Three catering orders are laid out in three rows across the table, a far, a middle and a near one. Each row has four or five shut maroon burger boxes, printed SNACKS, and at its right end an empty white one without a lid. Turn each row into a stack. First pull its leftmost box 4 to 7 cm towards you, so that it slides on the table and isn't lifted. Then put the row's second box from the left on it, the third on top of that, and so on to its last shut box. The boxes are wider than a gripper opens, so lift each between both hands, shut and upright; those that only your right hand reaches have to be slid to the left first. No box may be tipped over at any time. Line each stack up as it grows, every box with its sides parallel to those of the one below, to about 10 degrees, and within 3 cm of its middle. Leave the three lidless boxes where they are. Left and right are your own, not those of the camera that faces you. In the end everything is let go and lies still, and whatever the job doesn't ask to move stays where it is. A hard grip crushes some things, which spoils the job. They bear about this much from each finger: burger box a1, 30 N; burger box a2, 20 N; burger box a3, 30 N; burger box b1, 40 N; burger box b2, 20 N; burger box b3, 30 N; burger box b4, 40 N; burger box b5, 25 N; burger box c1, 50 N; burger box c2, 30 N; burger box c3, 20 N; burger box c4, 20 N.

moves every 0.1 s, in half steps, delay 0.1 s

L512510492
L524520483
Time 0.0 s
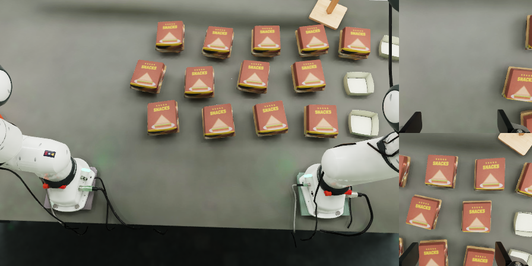C571 R615686433496600508600504509090e627640311 L377697444503600500600497497090e366642326

L541536467498500500500
L557546454
L564552444498498500500
L566552436
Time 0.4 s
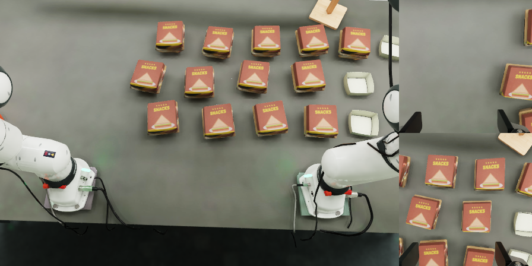C571 R615686433496600508600504509090e627640311 L383702441502600497600497497090e367642325

L564550432498498500500
L562550430
L545536445
L547536447
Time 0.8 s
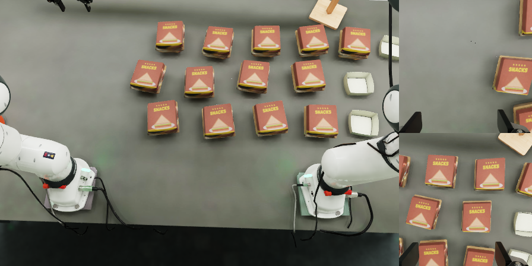C571 R615686433496600508600504509090e627640311 L393711434502600495600498496090e368641321

L549538445500498500500
L558544440
L549536449
L551538449500496498500
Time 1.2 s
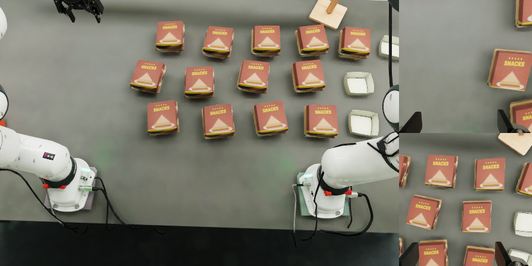C571 R615686433496600508600504509090e627640311 L400718428500600493600499496090e368640317

L553538447
L558544440500496496500
L549534449
L549534447
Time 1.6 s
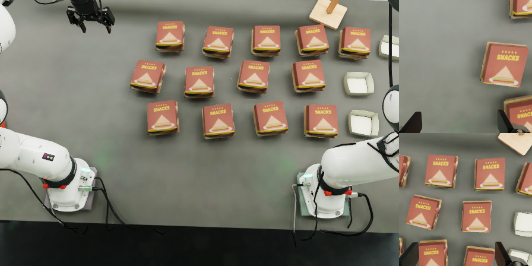C571 R615686433496600508600504509090e627640311 L408725422500600492600500496090e369640315

L551536447500496498500
L558542440
L549532451
L551534449500498498500
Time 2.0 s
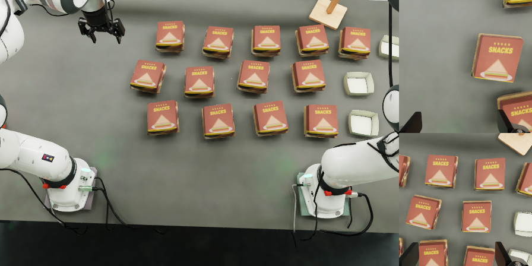C571 R615686433496600508600504509090e627640311 L416731415499600491600500496090e369640314

L551536449
L557542444498496496500
L547534453
L549536453
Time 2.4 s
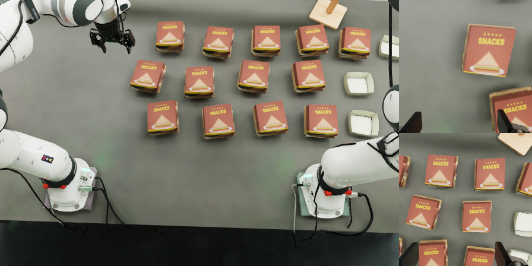C571 R615686433496600508600504509090e627640311 L423738409499599489600500496090e370640313

L553538453500496498500
L561546448498496498500
L551538457
L553542457
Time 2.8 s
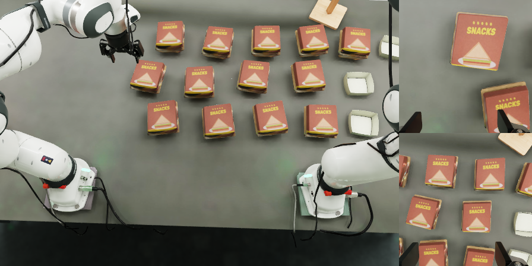C571 R615686433496600508600504509090e627640311 L431744402499599488600500496090e371640313

L555546458498498498500
L563552452496498498500
L553542461
L555544460
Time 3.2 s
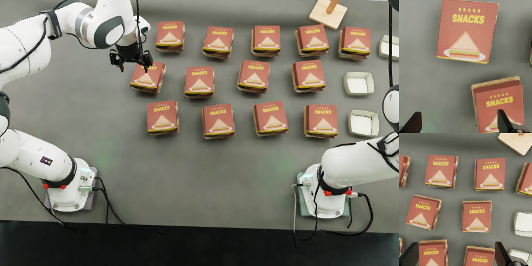C571 R615686433496600508600504509090e627640311 L438750396499599487600501496090e373640314

L557546458496496498500
L563550452496496498500
L553540461
L551540463
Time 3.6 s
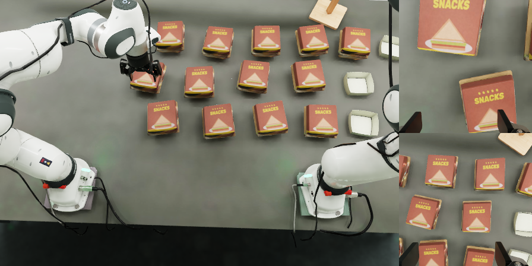C571 R615686433496600508600504509090e627640311 L446757390498599485600501496090e376641317

L547536467496496498500
L545534467496496498500
L541532469
L537526473
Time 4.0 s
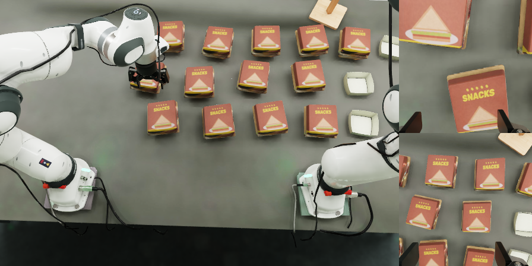C571 R615686433496600508600504509090e627640311 L452763385498599484600501496090e378642320

L529520479
L526514483
L522512485
L522510485
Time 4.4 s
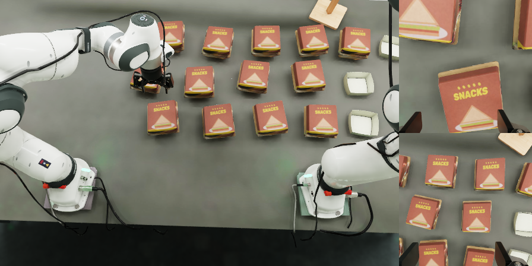C571 R615686433496600508600504509090e627640311 L456766382498599483600501496090e380642322

L522510485
L522512485
L520512485
L516508490
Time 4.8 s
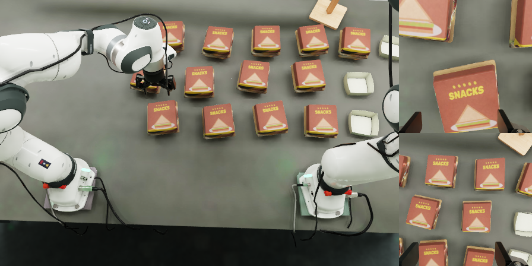C571 R615686433496600508600504509090e627640311 L458768381498599483600501496090e381643322

L512504492
L508502494
L508500496
L508500496
L506500496
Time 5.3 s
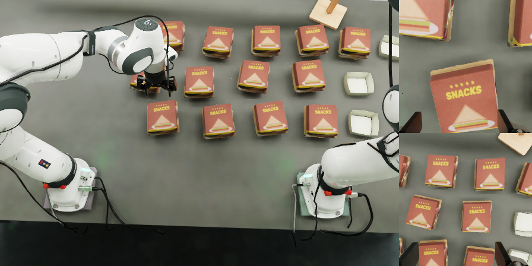C571 R615686433496600508600504509090e627640311 L459768380498599483600501496090e381643323

L504500496
hold
hold
hold
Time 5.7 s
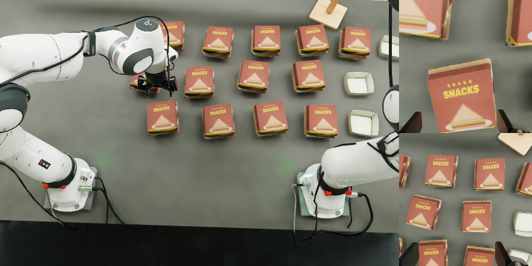C571 R615686433496600508600504509090e627640311 L460768380499599483600500497090e381643323

hold
L496508506504496500493
L496516512510492500493
L493536524524486501480
L487552534536482505486
L483564542542480507482
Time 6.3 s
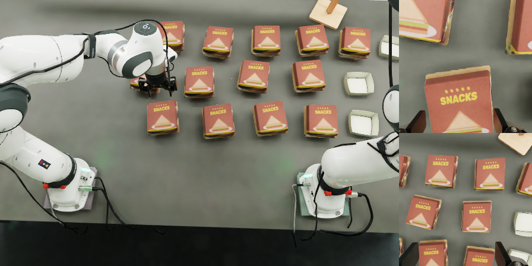C571 R615686433496600508600504509090e627640311 L460771382501599490600499503076e382643323

L483568542542480507495
L487576542532486505495
L491584542522492503500
L495568536512498502500
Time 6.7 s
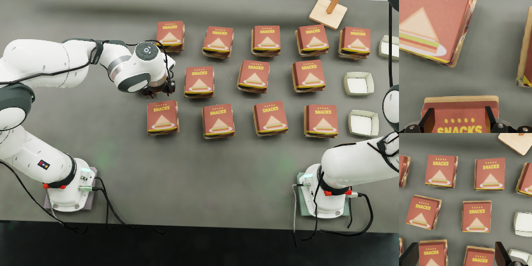C571 R615686433496600508600504509090e627640311 L458782388499600510599500514064e383644325

L498564518
L500560502
L501540476504506504500
L503524456504508504500
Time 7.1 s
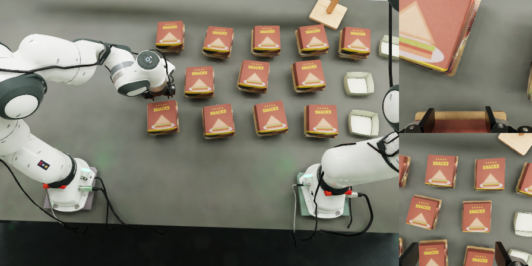C571 R615686433496600508600504509090e627640311 L458792389499599512599499516064e387647332

L502508444504512502500
L502498438504516502500
L498492436504518502500
L494486434506518502500
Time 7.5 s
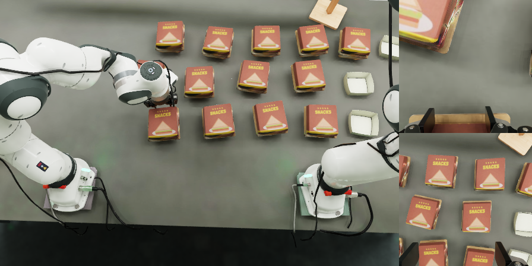C571 R615686433496600508600504509090e627640311 L460796380499599511599499512064e389647332

L492482444506516502500
L491482452508514502500
L487480476506510502500
L488480494506506502500
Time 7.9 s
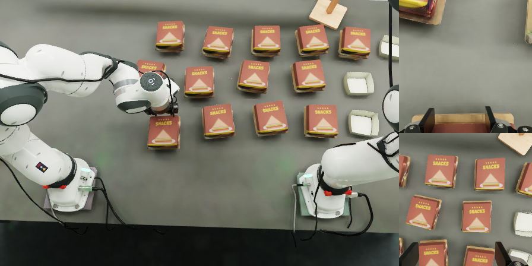C571 R615686433496600508600504509090e627640311 L461796371500599511600499505064e389646328

L488456518506504502500
L489436534506504502500
L479408551508504504500
L468386563512506504500
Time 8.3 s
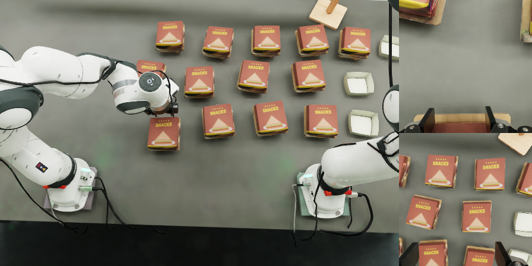C571 R615686433496600508600504509090e627640311 L461792372501599512600498505064e387645325

L450400575518508506500
L436422580520510505500
L426448582522510505500
L434472562518508506500
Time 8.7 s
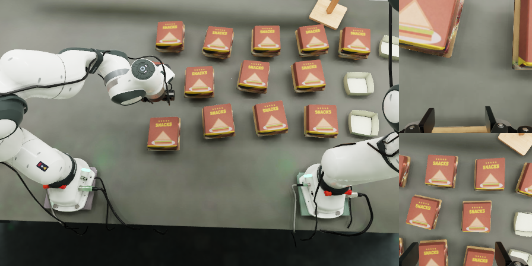C571 R615686433496600508600504509090e627640311 L458780382502598519600498504064e381642318

L436480562518510506500
L442482560518510506500
L444480562520510505500
L448478557518508504500
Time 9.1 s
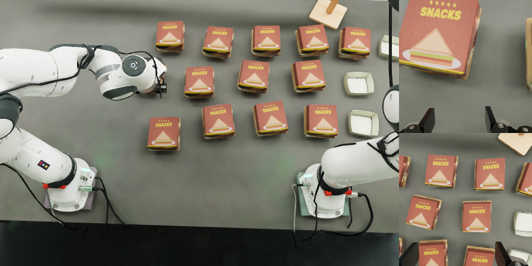C571 R615686433496600508600504509090e627640311 L450778390501597525600499502064e378641317

L453478547516506504500
L463478535514506504500
L467478529514504504500
L471480527512504504500
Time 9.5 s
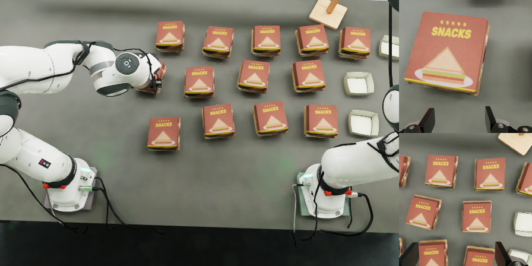C571 R615686433496600508600504509090e627640311 L446777396501595530600499500064e377641317

L471480525512504504500
L471482527512504504500
L471482527512504502500
L471482525512502502500
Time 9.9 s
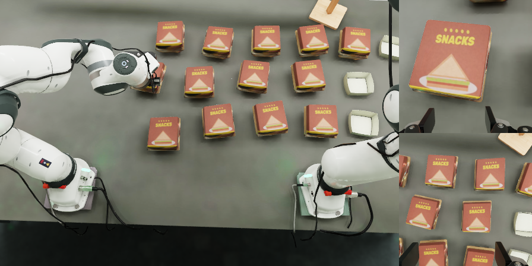C571 R615686433496600508600504509090e627640311 L444777399502594533600499499064e376641317

L471482523510502504500
L474482517508502504500
L478482513508502504500
L482482510508504504500
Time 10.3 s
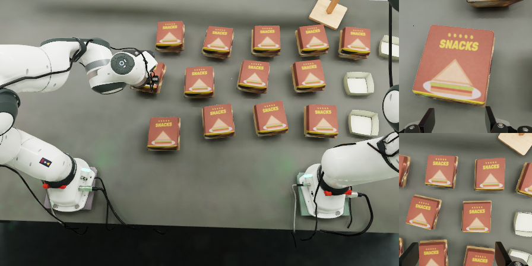C571 R615686433496600508600504509090e627640311 L442777400502594534600498499064e376641317

L482482510508504504500
L482484510508504504500
L482484510506502504500
L484486508506502502500
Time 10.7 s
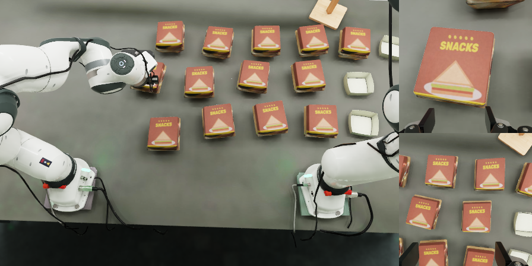C571 R615686433496600508600504509090e627640311 L442776401502594535600499498064e376641317

L488490504
L492494502
hold
hold
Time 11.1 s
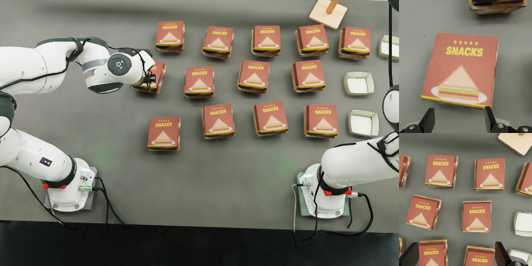C571 R615686433496600508600504509090e627640311 L440774402501593538600500497064e375641315

L504502500
L504504500
L504504500
L504504500
L504504500
L504504500
L504504500
L504504500
L505506520
L507508540498502500500
L510512568498506500500
L515516592498508500500
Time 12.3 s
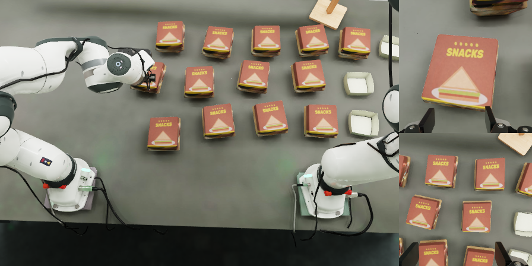C571 R615686433496600508600504509090e627640311 L440774403501592538600500497064e375641316

L517522608498512502500
L516522586498510502500
L518524586496510502500
L518522590498512502500
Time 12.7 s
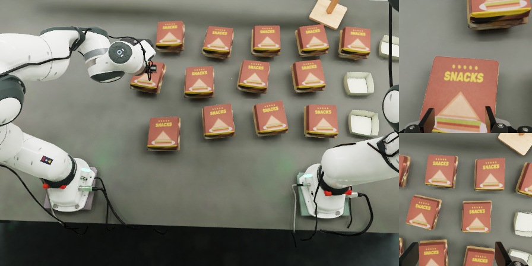C571 R615686433496600508600504509090e627640311 L441775415502592538600499495064e377643325

L519518600498514502500
L514516584498510502500
L514520588498510502500
L516524590498510500500
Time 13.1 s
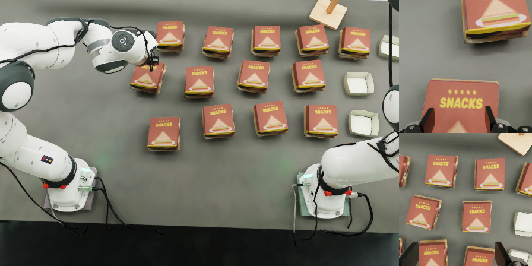C571 R615686433496600508600504509090e627640311 L442777426504593538600500491064e379646334

L517526598498512500500
L515546594498510500500
L512568588498508502500
L512564564498508502500
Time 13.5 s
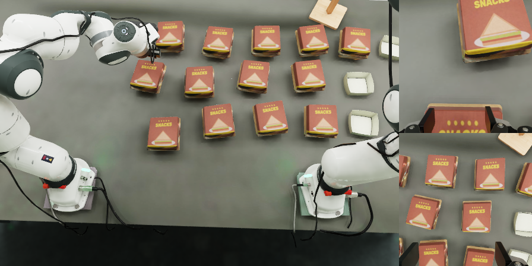C571 R615686433496600508600504509090e627640311 L443780438505592538599499488064e381650343

L513568536498506502500
L512568512498506502500
L508548482500502502500
L505530462500496502500
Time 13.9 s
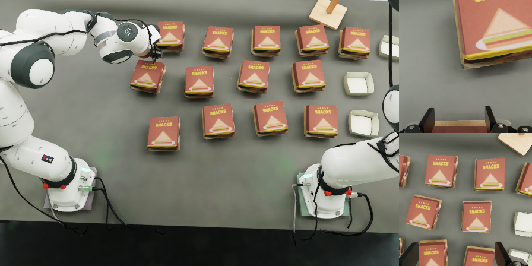C571 R615686433496600508600504509090e627640311 L444790442506593536599499486064e383655351

L499512446502492502500
L490502434502488502500
L482494426502486504500
L476488423500484504500
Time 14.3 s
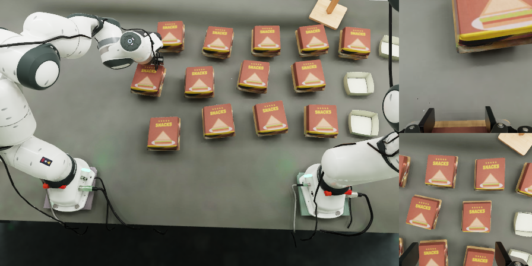C571 R615686433496600508600504509090e627640311 L445795436505593537599499490064e386655351

L476484433500486504500
L475484447502488504500
L475482471502492504500
L478482489502496504500
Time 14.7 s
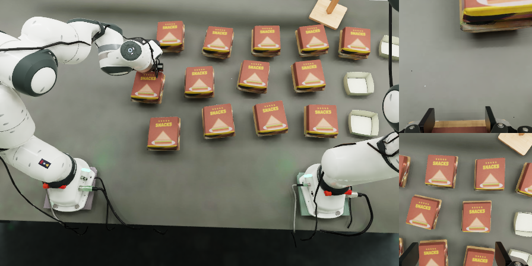C571 R615686433496600508600504509090e627640311 L444794427504593537600498496064e386653346

L482460510
L485440524
L497414538504498506500
L509396548506500506500
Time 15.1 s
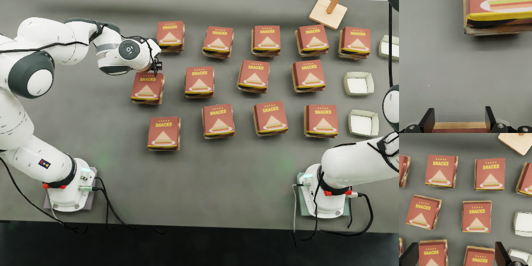C571 R615686433496600508600504509090e627640311 L443791428504593538600497497064e385651344

L532412555512500506500
L548436561514500506500
L558464562516500506500
L545486547510500506500
